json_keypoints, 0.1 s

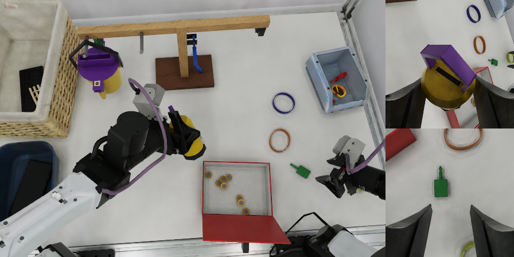R 192 -357 62, 53 56 -64, 75 -66 4, 50. L 294 6 155, 60 -66 -45, -38 -73 56, 58. Camera 68 -4 811, 33 -1 -94, -7 -100 -1
{"right": {"points": [129.1, -424.3, 138.8, 165.9, -333.9, 60.6, 218.5, -380.0, 63.5]}, "left": {"points": [221.7, 85.5, 208.5, 279.2, -22.1, 176.5, 309.2, 35.0, 132.8]}}

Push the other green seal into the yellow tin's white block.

{"right": {"points": [115.6, -427.6, 136.4, 144.5, -334.8, 57.8, 200.1, -377.5, 59.1]}, "left": {"points": [201.1, 89.5, 213.4, 275.4, 4.4, 169.1, 291.6, 33.6, 155.0]}}
